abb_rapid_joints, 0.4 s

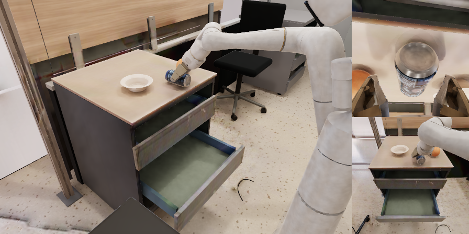R joints 2 22 31 69 -32 57 -147, 723 -115 821, 57 4 -82, -8 100 -1, 114. Camera 66 770 1313, 51 -66 -56, -79 -61 0
MoveAbsJ [1.6,22.2,30.8,69.0,-31.8,57.1,-146.6], vmax, fine, tool0;
g_MoveTo 114.2;

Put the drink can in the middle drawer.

MoveAbsJ [1.9,24.3,30.3,68.4,-32.4,55.7,-146.9], vmax, fine, tool0;
g_MoveTo 73.0;
